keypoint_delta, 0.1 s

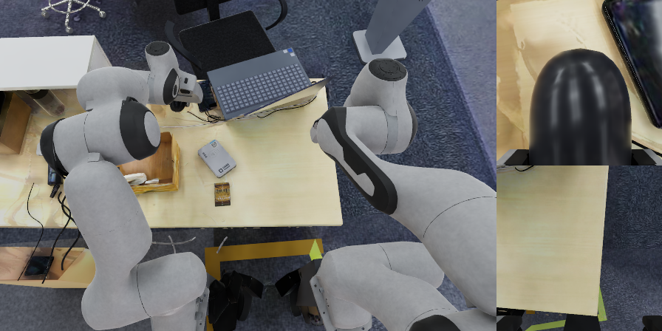R 254 757 396, -1 100 -2, 100 1 9, 78. L -267 993 685, -1 100 2, 99 1 -13, 59. Camera 1057, 0 92 40, 100 0 0

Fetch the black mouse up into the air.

R498500497496498498494502509 L504438467497499492507501497
